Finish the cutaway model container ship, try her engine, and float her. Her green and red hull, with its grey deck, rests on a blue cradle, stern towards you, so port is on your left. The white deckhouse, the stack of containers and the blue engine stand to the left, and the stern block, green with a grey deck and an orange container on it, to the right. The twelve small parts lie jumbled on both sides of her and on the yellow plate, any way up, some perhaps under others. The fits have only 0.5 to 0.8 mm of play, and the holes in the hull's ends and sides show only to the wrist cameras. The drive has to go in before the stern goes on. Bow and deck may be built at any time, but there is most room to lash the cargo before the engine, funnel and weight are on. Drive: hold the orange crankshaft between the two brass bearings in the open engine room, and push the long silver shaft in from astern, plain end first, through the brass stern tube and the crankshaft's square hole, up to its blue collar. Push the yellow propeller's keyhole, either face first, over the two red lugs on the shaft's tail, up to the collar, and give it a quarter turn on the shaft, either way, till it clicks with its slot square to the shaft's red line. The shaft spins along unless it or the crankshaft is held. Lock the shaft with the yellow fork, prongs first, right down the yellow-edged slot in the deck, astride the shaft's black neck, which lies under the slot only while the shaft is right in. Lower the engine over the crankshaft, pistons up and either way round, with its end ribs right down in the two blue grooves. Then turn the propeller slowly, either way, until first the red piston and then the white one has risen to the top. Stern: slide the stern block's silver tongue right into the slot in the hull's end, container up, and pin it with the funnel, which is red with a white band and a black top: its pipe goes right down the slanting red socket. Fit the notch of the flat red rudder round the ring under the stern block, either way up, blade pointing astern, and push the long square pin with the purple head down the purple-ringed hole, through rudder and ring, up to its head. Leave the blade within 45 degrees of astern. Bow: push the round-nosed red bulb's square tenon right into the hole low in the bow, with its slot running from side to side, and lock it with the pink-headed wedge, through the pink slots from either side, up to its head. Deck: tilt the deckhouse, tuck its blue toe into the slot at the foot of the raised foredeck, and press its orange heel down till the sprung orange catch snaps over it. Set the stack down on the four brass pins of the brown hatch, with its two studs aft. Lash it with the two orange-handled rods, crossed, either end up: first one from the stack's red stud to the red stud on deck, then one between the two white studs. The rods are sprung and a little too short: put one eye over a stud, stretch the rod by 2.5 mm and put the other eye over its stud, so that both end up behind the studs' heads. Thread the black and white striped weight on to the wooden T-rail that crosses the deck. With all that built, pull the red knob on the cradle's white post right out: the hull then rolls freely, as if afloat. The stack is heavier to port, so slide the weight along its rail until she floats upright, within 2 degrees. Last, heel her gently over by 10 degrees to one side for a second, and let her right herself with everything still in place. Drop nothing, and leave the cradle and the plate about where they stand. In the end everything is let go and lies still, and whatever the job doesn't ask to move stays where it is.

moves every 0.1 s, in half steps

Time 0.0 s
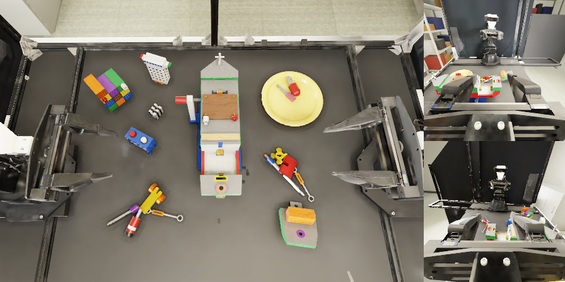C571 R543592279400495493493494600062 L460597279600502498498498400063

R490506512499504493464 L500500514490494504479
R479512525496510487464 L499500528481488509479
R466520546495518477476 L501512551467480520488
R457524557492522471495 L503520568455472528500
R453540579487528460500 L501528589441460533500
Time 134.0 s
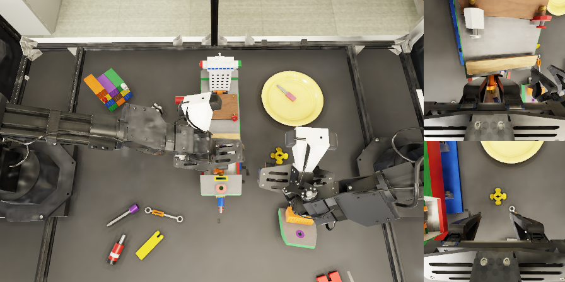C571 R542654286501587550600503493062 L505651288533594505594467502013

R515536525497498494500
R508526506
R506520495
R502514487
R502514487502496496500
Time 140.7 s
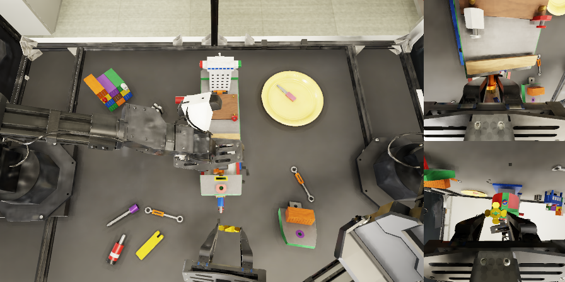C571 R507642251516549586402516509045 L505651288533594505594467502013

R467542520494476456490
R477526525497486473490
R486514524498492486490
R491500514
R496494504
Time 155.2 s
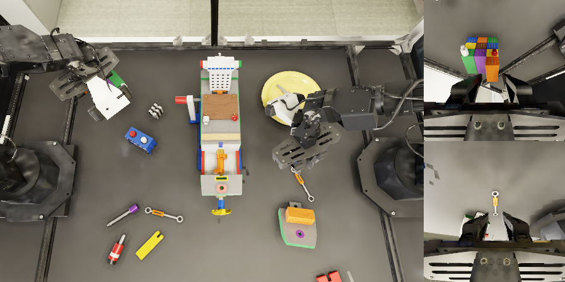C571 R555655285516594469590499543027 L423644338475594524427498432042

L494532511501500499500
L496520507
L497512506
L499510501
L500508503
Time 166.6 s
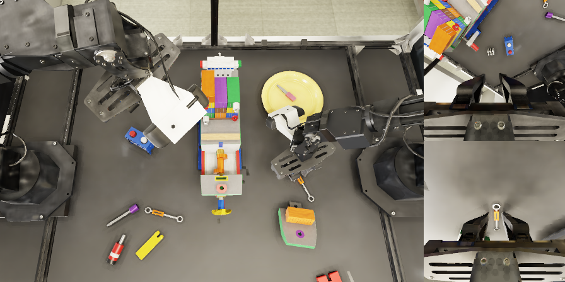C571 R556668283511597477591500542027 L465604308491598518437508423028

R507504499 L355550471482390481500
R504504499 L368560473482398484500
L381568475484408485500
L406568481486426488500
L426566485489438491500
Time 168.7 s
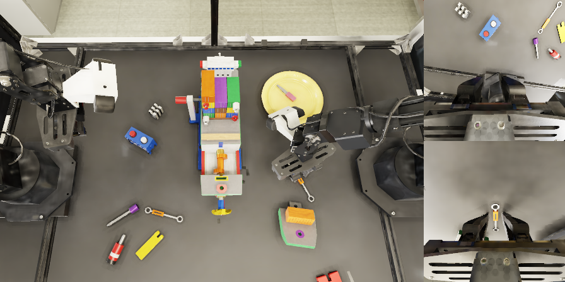C571 R556668283512597477590499543020 L432623300500600499519499402027

R501500499500500500473
R500500500500500500487
R500500500500500500492
R500498500500500500492
R500500500500500500492
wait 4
R493478501500500503492
R486456505503500506492
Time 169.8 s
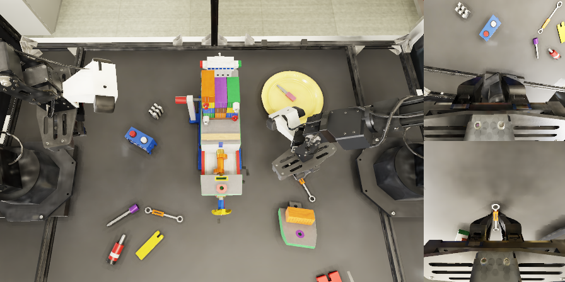C571 R556667283512596477590499543009 L432623301500600499519499402027

R487426507510502507492
R487410507517504509492
R493384510539506515492
R492366515560508520492
R481360521577508524492
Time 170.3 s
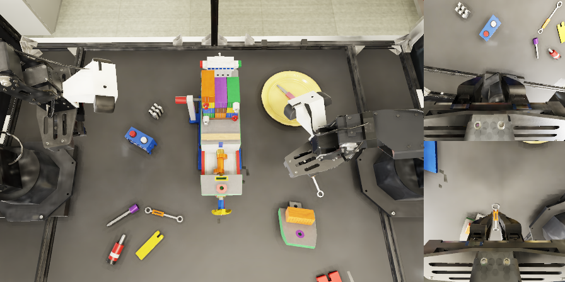C571 R556646284505600502593495536009 L432623301500600499519499402027

R470366523583508524492
R452384528587508523492
R441398528587510523492
R431410529588510521492
R424416527588510521492
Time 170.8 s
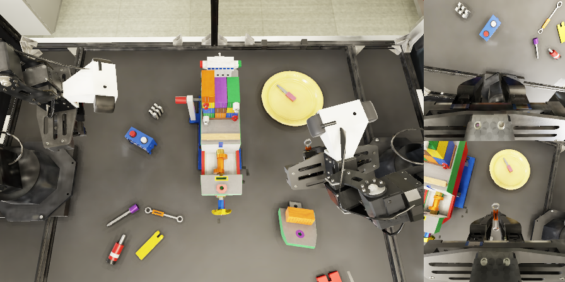C571 R547625289494578562597490522009 L432623301500600499519499402027

R416424527590510523492
R409430525588512524492
R400446528587514523492
R393458532587514523492
R393476529577512521492
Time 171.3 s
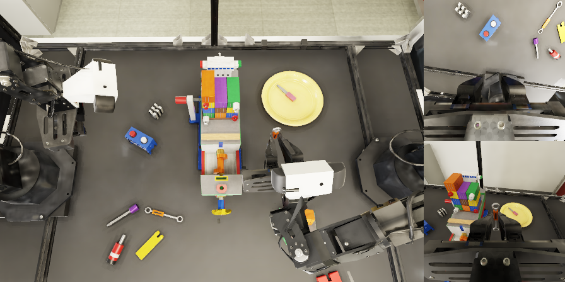C571 R527616294493523597600494508009 L432623301500600499519499402027

R397488530569512521492
R420504534553510516492
R439516538541508511492
R464516528522504506492
R480514519511502503492
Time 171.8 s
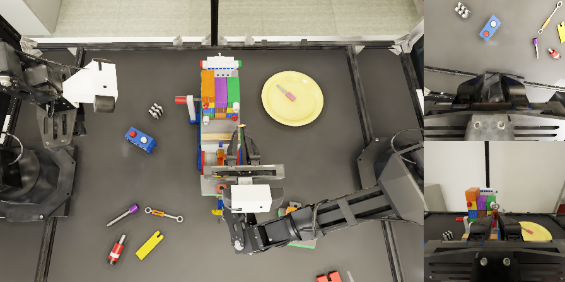C571 R513620299497491600600498503009 L432623301500600499519499402027

R488500511505500506492
R494492508503500506492
R497490508501502507492
R497490508500502506492
R497490508500502506492
R497490508500502506492
R498490507
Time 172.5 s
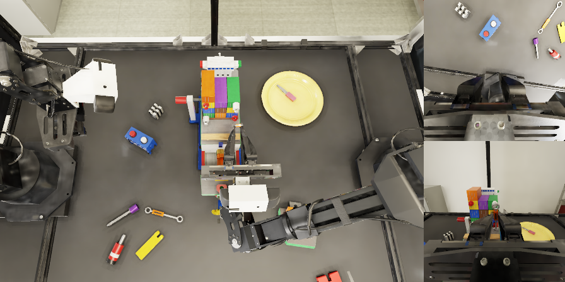C571 R512621300497490599600499503009 L432623301500600499519499402027

R500492506
R500494503
R500494500
R500496500
hold
R501496501
hold
R500500500
R501502501
R501502504
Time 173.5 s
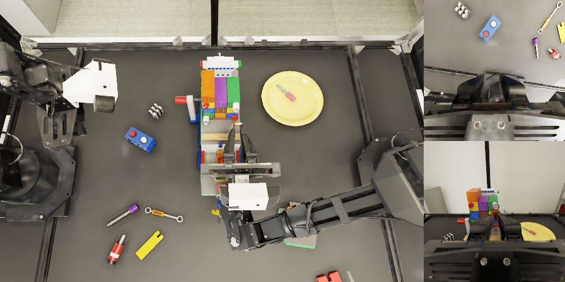C571 R512620301498490599600500502009 L432623301500600499519499402027

R500504506
R500504506
R501504504
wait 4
R500502503
R501502504
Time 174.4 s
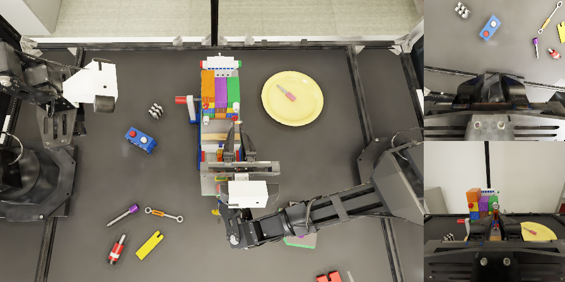C571 R512621301498490599600501502009 L432623301500600499519499402027

R501502507
R503502509
R501500507
R503502509
R501498507
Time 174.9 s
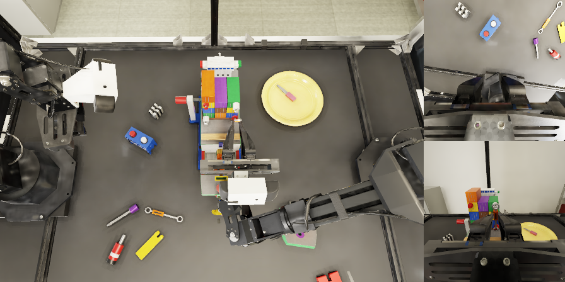C571 R511621303498490599600501502009 L432623301500600499519499402027

R504496507
R503494506
R501492507497500500492
R501488507
R503486509
R503488509497502500492
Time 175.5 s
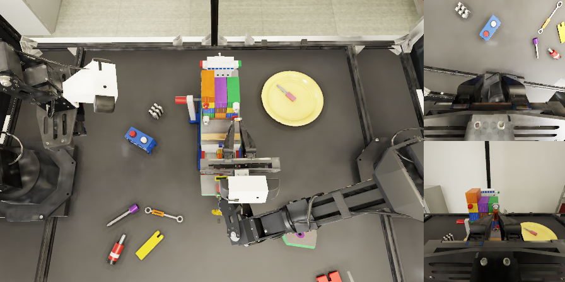C571 R511620303497492600600500503009 L432623301500600499519499402027

R503488509
R500490508497502497492
R497490508497502494492
R496492507496500493492
R496492504497500491492
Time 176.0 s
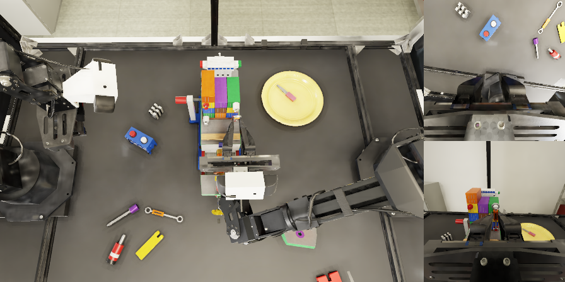C571 R511620304497493600600496503009 L432623301500600499519499402027

R494492505497502491492
R493494504497502491492
R496496504
R499496501
R499494499
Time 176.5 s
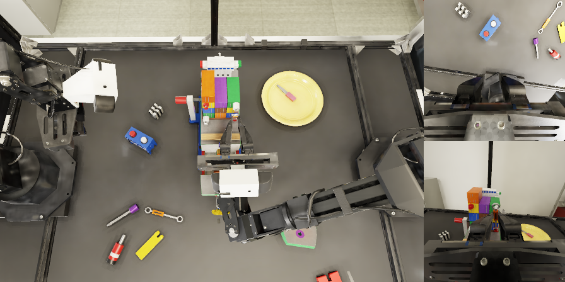C571 R511619304497494600600492502009 L432623301500600499519499402027

R500494500
R497494500
R500496500
R500496500
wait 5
R493504501500500489492
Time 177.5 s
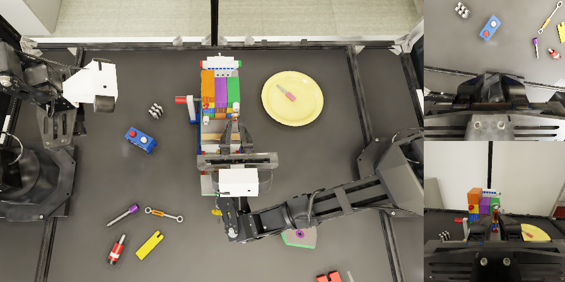C571 R510619304497495600600491502009 L432623301500600499519499402027

R484512501499500479492
R483514502498500472492
R481516504500500470492
R481518504498502469492
R480520505495502469492
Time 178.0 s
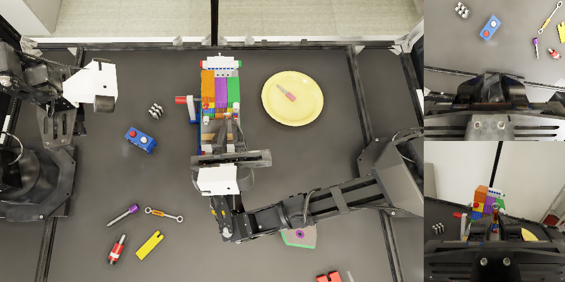C571 R507618305497498600596472503009 L432623301500600499519499402027

R483522508494504470492
R483522508494504470492
R483524508494504470492
R484524507495504469492
R483524505497504470492
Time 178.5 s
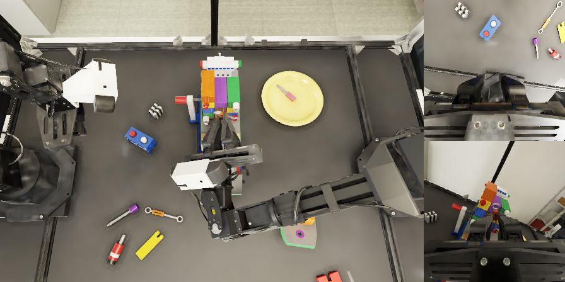C571 R504620306499503600587452503009 L432623301500600499519499402027

R484524507497504470492
R490522504498502480492
R493516507491500484492
R493510510484498485492
R493508510479498484492
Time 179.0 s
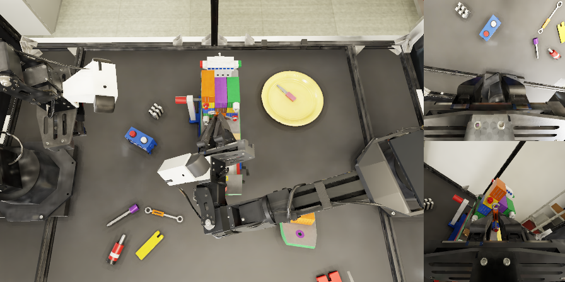C571 R502622307500511599578438506009 L432623301500600499519499402027

R493502510478498485492
R496500507485500492492
R496498504493500498492
hold
hold
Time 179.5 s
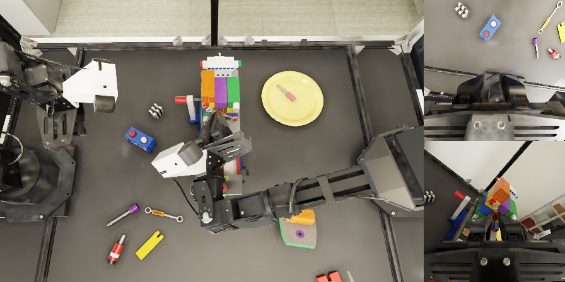C571 R501622308501519598575435512009 L432623301500600499519499402027

hold
hold
R499500501496498498492
R497502500492496494492
R497502503493498493492
R499502501495500494492
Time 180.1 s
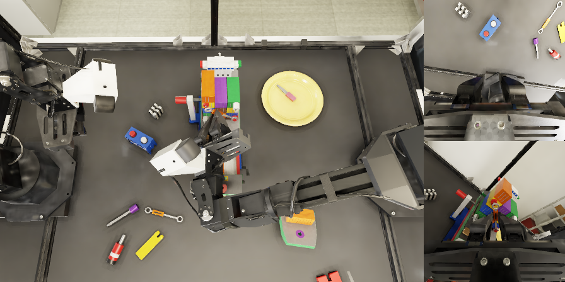C571 R501622308500522598573433515009 L432623301500600499519499402027

hold
R499502501
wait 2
R500504500500500497492
hold
R499504501499502496492
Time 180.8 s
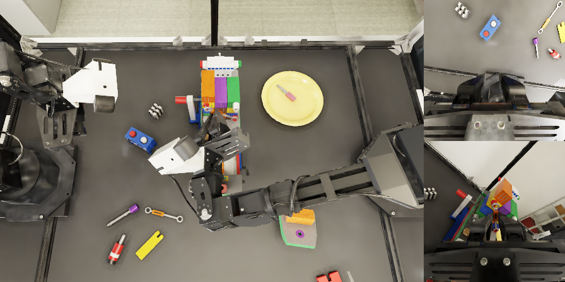C571 R500622308500523597572433516009 L432623301500600499519499402027

R499504501497504494492
R500506503497504494492
R503508503499504493492
R500508503499504493492
R500508503499504493492
